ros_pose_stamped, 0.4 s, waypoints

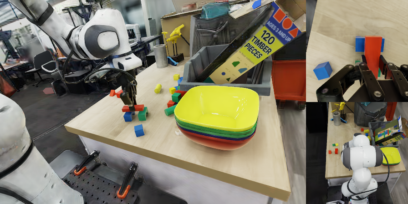R 391 -28 54, -2 3 -100, 94 35 -1, 28. Camera -24 -416 356, 72 50 -48, 47 -86 -19
pose: {position: {x: 0.3905, y: -0.0278, z: 0.0536}, orientation: {x: -0.571, y: -0.821, z: -0.005, w: 0.017}}
gripper: {position: 0.0285}

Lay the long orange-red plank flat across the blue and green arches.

pose: {position: {x: 0.3893, y: -0.0345, z: 0.0486}, orientation: {x: -0.575, y: -0.818, z: 0.000, w: -0.001}}
gripper: {position: 0.0000}
